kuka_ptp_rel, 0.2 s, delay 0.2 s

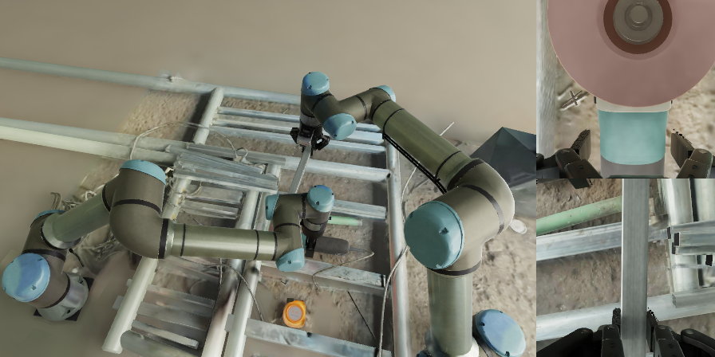R joints 124 -58 64 -100 -94 49, 541 -124 222, 8 -2 -100, 24 97 0, 26. L joints 10 -34 51 -108 -91 14, 275 -161 22, 0 0 -100, 100 -6 0, 81. Camera -221 -70 1110, 57 7 -82, 12 -99 0

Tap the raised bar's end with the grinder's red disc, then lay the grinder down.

R: GRIP(0.2)
L: PTP_REL {A1 0.01, A2 0.00, A3 -0.01, A4 -0.02, A5 0.07, A6 0.00}
L: GRIP(18.3)
